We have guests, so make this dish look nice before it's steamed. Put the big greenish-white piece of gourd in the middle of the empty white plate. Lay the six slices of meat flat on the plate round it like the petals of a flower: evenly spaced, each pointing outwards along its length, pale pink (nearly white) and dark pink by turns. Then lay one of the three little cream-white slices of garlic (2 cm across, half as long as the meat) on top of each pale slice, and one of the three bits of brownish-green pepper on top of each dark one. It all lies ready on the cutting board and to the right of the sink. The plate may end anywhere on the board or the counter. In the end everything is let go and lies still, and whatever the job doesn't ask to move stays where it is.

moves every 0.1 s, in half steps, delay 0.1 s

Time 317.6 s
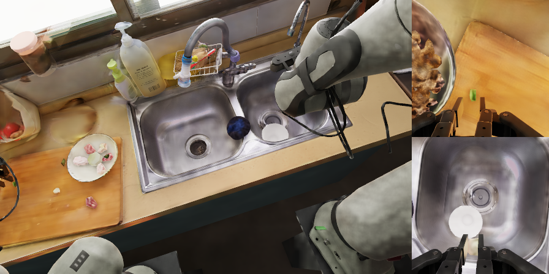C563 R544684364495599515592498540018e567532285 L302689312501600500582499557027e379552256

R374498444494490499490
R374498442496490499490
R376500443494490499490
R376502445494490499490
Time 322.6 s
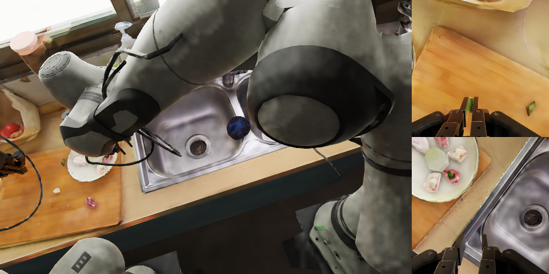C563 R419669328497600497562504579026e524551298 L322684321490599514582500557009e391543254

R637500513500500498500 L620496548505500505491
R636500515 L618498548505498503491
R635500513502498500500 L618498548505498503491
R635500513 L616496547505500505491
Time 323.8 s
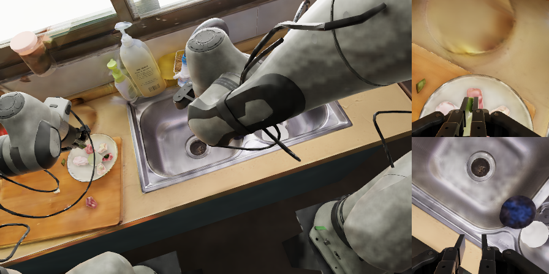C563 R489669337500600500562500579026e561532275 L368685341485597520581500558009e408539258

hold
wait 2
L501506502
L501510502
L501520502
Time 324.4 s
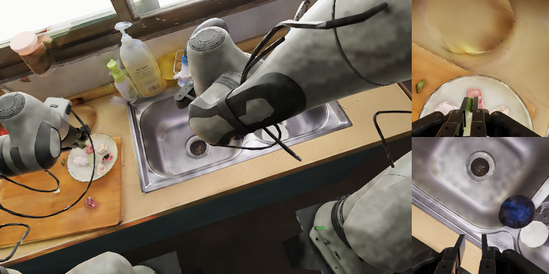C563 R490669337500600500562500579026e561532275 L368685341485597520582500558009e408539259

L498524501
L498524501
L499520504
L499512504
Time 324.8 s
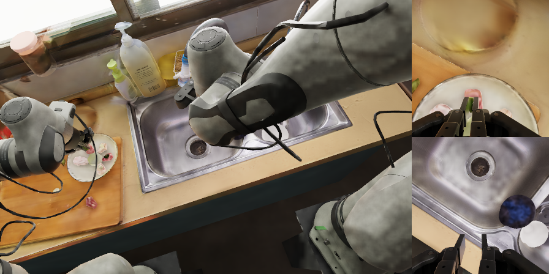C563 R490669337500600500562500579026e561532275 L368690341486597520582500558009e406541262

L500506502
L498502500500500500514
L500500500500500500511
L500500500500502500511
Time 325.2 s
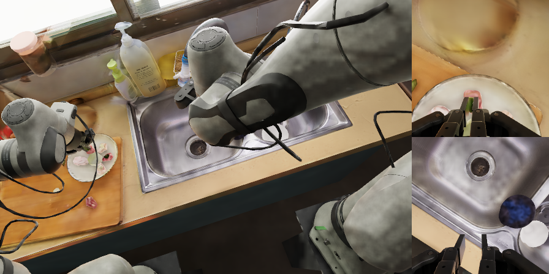C563 R490669337500600500562500579026e561532275 L368691341485597520581500558017e406542263

hold
L500492500
L500484500
L505466479499496498500
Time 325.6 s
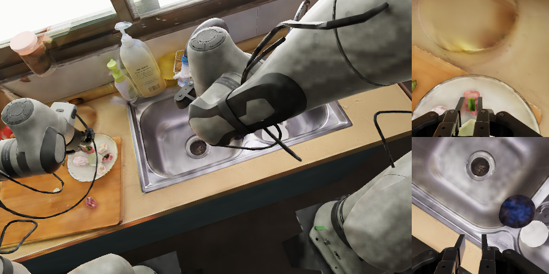C563 R490669337500600500562500579026e561532275 L368691341485597520582500557020e407541262

L510456457495494495500
L520466420492492492524
L525484399488490489524
L529498383486488488521
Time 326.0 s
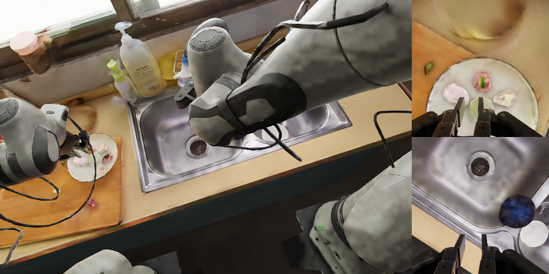C563 R490669337500600500562500579026e561532275 L370684330489598515578499562027e412536252

L529496382486488488512
L529498383486488488500
L528506385488486489500
L520516410492490492500
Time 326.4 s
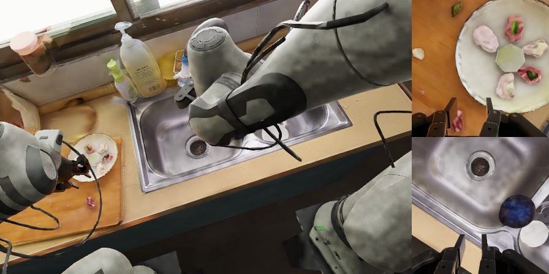C563 R490669337500600500562500579026e561532275 L376685305496600504571500570044e419532241

L514522433493494494500
L508518469497496497500
L503512488
L500506500
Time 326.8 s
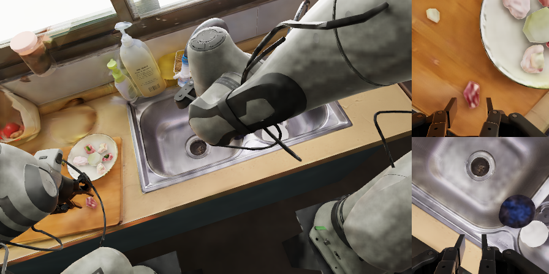C563 R490669337500600500562500579026e561532275 L379688294500600500568500573044e421532237

hold
hold
hold
L496506499
L494512499
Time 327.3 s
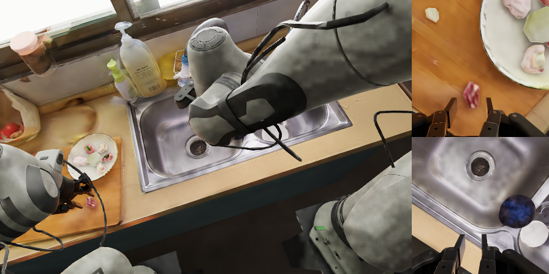C563 R490669337500600500562500579026e561532275 L379689293499600500568500573044e420532238

L494522501
L496528501
L498528501
L498524500
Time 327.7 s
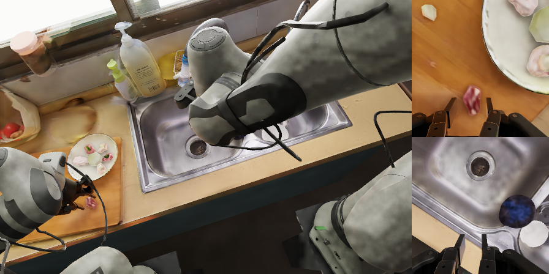C563 R490669337500600500562500579026e561532275 L378693293500600500568500573044e416533242

L498514501
L498508501
L498502501499500498460
L500500500499500498460
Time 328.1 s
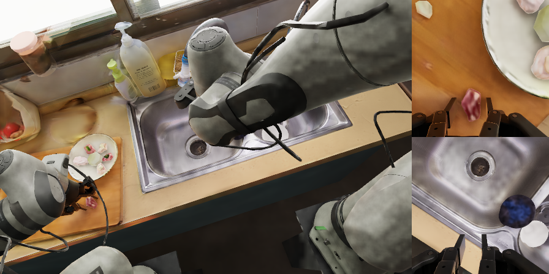C563 R490669337500600500562500579026e561532275 L378696293500600500568500573043e413534246

L500500500500500500460
L500500500500500500468
L500488500500502500478
L500476502498504500481
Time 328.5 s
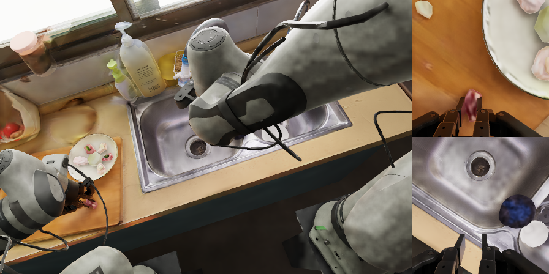C563 R490669337500600500562500579026e561532275 L378696293500600500568500573019e414534245

L496450516496518501481
L495434528493534502481
L487446544487554503490
L485468554483568502490
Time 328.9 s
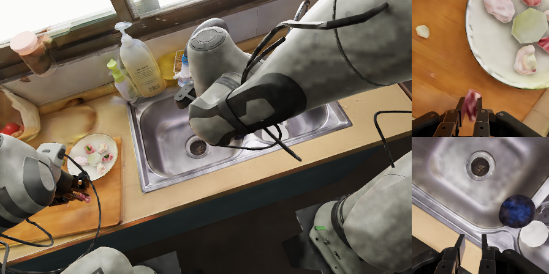C563 R490669337500600500562500579026e561532275 L377684299497600495585505553020e419532241

L480494565482574500490
L479500567480578497490
L478502563479576495490
L478500563479574495490
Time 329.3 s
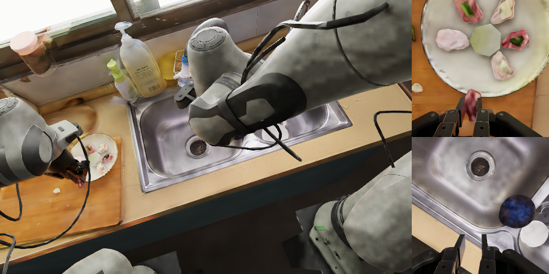C563 R490669337500600500562500579026e561532275 L373684310494599485600507503019e415534247

L481506553481560493490
L486510540485546494490
L491508520493524496490
L496504509496508499490
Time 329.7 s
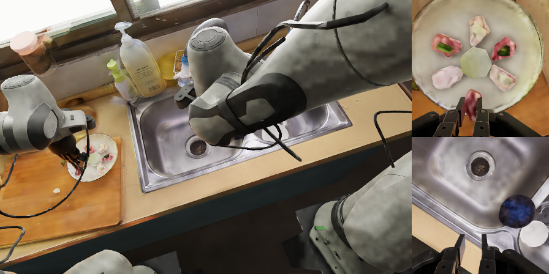C563 R490669337500600500562500579026e561532275 L370686321490597477592500462019e410538257

hold
hold
hold
hold
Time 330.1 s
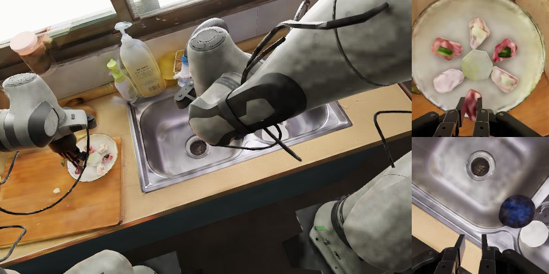C563 R490669337500600500562500579026e561532275 L370686321490597476592500461019e409539259

hold
L503506497
L506512491502502500490
L506524493
L503532495
L500530502
L501526506
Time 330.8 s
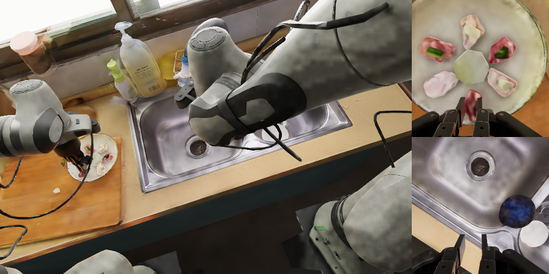C563 R490669337500600500562500579026e561532275 L371691320490597477592500460019e408540260

L501514506
L501508504
L500502502500500500514
L498500501500500500514
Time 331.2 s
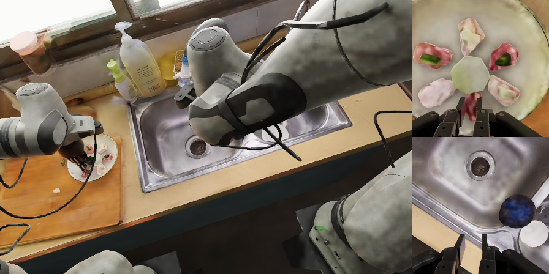C563 R490669337500600500562500579026e561532275 L371694320490597477592500460019e406541263

L498500500500500500514
L500502500500500500507
L500492500
L500482500
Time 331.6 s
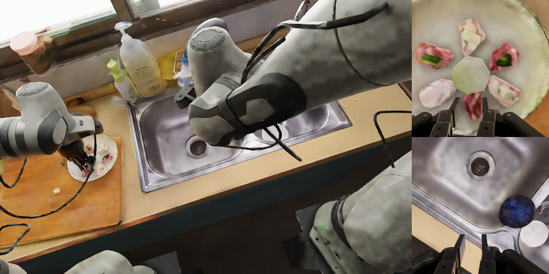C563 R490669337500600500562500579026e561532275 L371694321490597477592500460033e406541262

L491460504502498500500
L484444504504494499500
L457456514513484497494
L433476523520476495494
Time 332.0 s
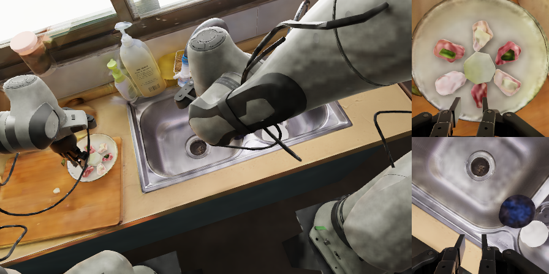C563 R490669337500600500562500579026e561532275 L368685322490597479593502464032e408539259

L412502532524470494495
L409512535525468492500
L428522534520474493500
L442526525516480492500
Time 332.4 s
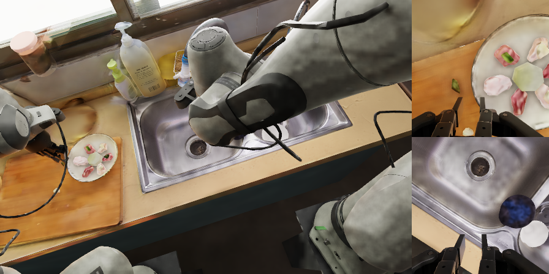C563 R490669337500600500562500579026e561532275 L350685328497600494599502486027e402541259

L473520516509488496500
L490510508504496499500
L503502503
hold
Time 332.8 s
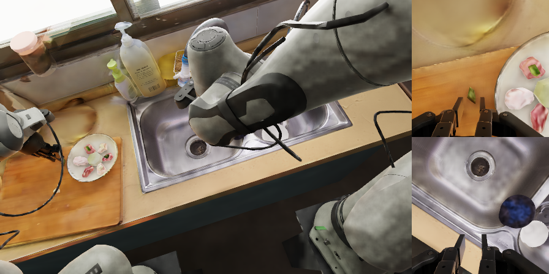C563 R490669337500600500562500579026e561532275 L345689331500600500600500493027e397544262

hold
hold
hold
hold
hold
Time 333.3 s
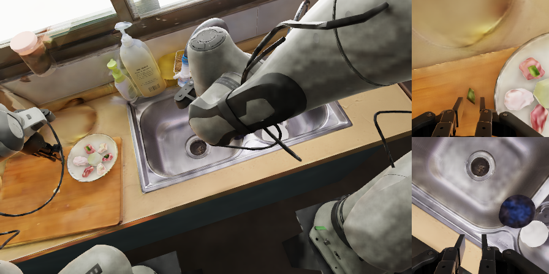C563 R490669337500600500562500579026e561532275 L345689331500600500600500493027e397544262

hold
L498504501
L493510502
L493524502
L495534503
L498532501
L497522503
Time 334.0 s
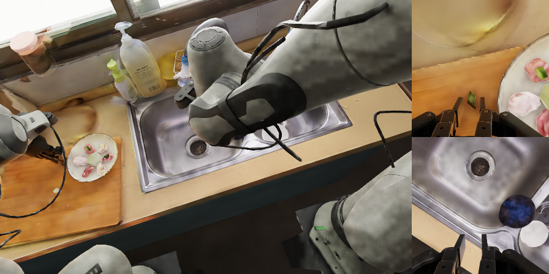C563 R490669337500600500562500579026e561532275 L344694331500600500600500493027e395546264

L497512503
L499508504
L500506502
L498506501
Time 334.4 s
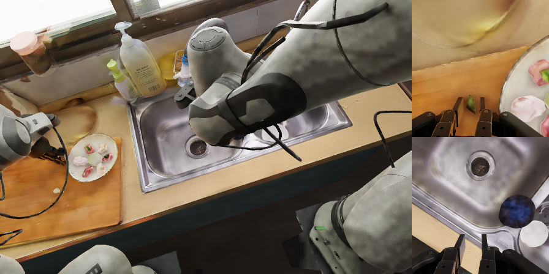C563 R490669337500600500562500579026e561532275 L344696331500600500600500493027e393547265

L498504501500500500474
L500502502500500500474
L500502502500500500476
L500502502500500500486
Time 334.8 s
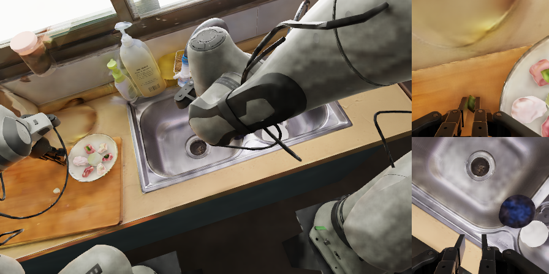C563 R490669337500600500562500579026e561532275 L344697331500600500600500493014e393547265

L500490502500500500487
L498478501500500500487
L507452496498502500487
L516434492496502499490
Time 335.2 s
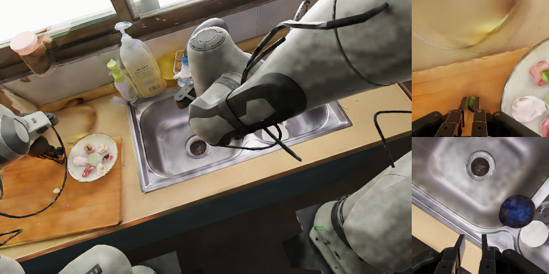C563 R490669337500600500562500579026e561532275 L344694331499600500600501493013e395546264

L548444481489508502490
L573464471482514506490
L595490464477518509490
L598496460475518508490
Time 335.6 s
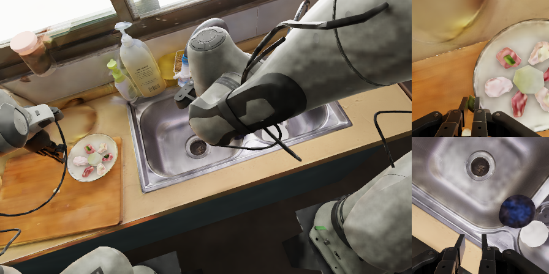C563 R490669337500600500562500579026e561532275 L355684327496600491599502485013e403540259

L581502464478514507490
L564504473482512506490
L532504485491508502490
L513502491496502501490
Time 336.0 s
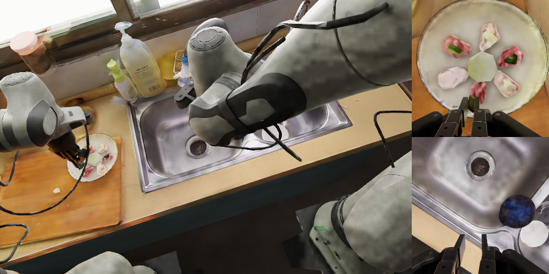C563 R490669337500600500562500579026e561532275 L371685321490597477596503474013e410538258

L499500496
hold
hold
hold
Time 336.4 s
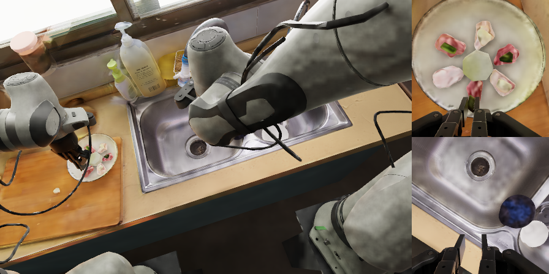C563 R490669337500600500562500579026e561532275 L371685321490597476596503473013e410538258

hold
L502504500
L502510500
L502520500
L501528502
L500526502
L498522501
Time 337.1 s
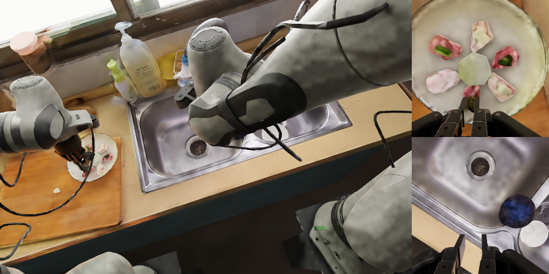C563 R490669337500600500562500579026e561532275 L372689321490597476596503473013e409539260

L498512501
L500506502
L500502502500500500514
L498500501500500500509
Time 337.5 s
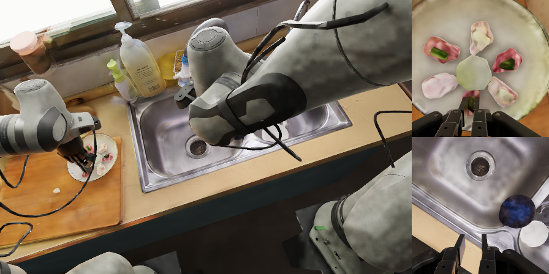C563 R490669337500600500562500579026e561532275 L372691321490597476596503473013e408540262

L498500501500500500509
L498502501
L498490500
L498480500502498500500
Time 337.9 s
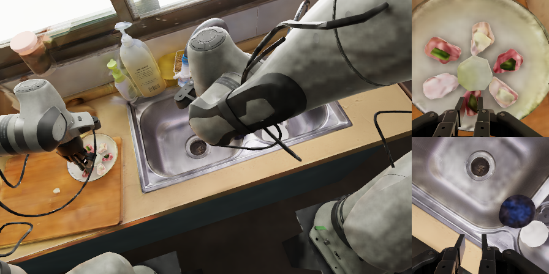C563 R490669337500600500562500579026e561532275 L372691321490597476596503474021e408540261

L486462490505482503500
L476454482509466504500
L456468469515444506514
L447488462521428507514
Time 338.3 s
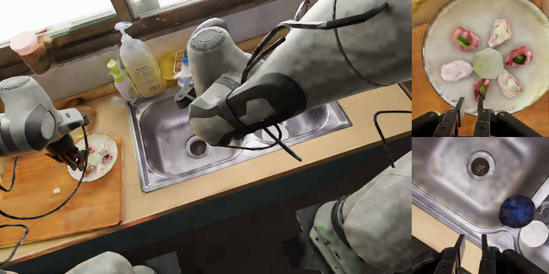C563 R490669337500600500562500579026e561532275 L367684319491597479600507494023e410538256

L442504459523422506511
L442502461522420503500
L443500465518420500500
L443504465516420500500
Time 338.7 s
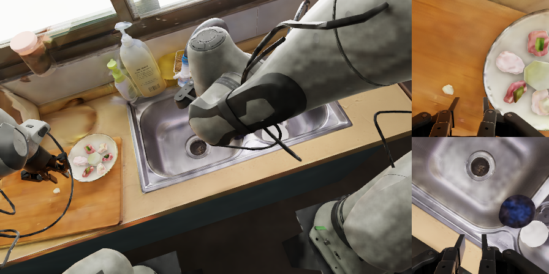C563 R490669337500600500562500579026e561532275 L355684310497600491585508553035e408536251

L456518471515434499500
L464528477513450499500
L483526492507472498500
L492516498502490499500
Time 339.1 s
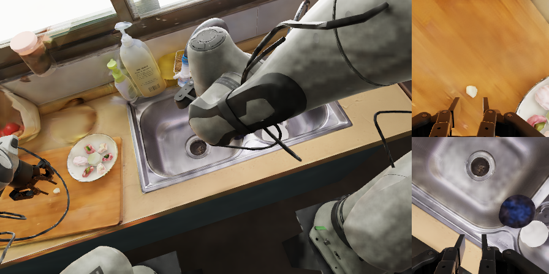C563 R490669337500600500562500579026e561532275 L346688304500600499553501584035e405537250

L499504504
hold
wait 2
L498506501502506500500
L498512501502510500500
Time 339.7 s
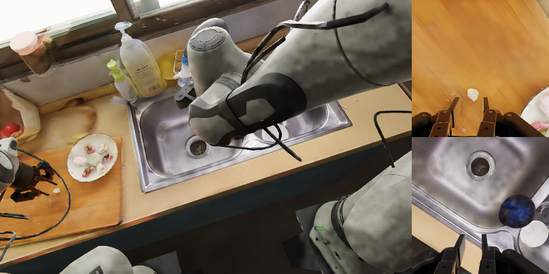C563 R490669337500600500562500579026e561532275 L345689304500600500552500585035e403538252

L498524501500510500500
L498530501500508500500
L496526501
L496522499
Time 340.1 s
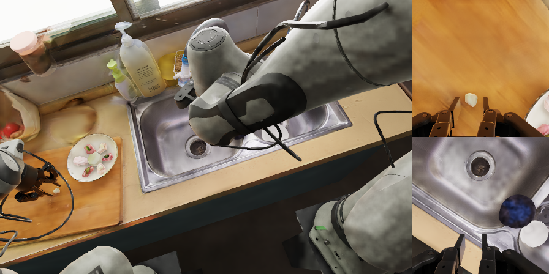C563 R490669337500600500562500579026e561532275 L345694305500600500557500582035e400540255

L498510500
L500506502
L498502501
L498504501
